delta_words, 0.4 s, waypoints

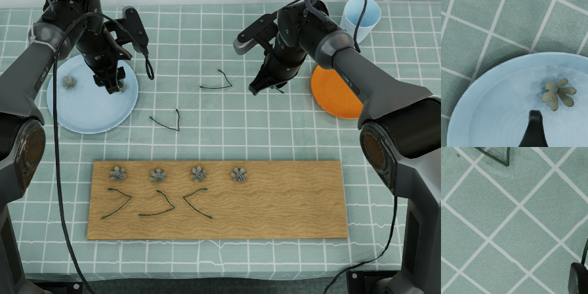R 117 788 419, -9 99 10, 74 0 67, 2. L -191 778 426, 7 100 3, 36 1 -93, 43. Camera 847, 2 94 34, 100 -2 0

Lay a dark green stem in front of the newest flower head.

R right 2 up 11 away 3 tipaway 0 close 2 L right 0 tipaway 0
